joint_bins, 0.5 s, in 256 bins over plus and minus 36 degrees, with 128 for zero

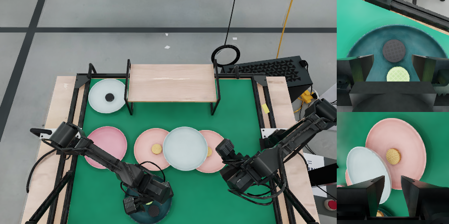R joints 38 84 60 -63 32 -8, -83 -211 128, 39 36 -85, -60 -60 -53, 25. L joints -27 119 84 -34 17 -142, -264 74 55, -42 -17 -89, -37 93 0, 62. Camera -281 8 1018, 41 0 -91, 0 -100 0

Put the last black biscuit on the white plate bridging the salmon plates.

128 128 128 128 128 128 81 127 130 127 132 129 125 203
